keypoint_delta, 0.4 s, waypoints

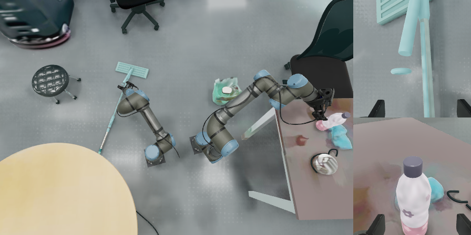R 815 1008 369, 79 50 -36, -42 0 -91, 87. L -556 1875 957, -42 73 53, 77 60 -21, 87. Camera 1960, 0 95 32, 100 0 0

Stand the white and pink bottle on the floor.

R568542477502498506500496497 L500500500
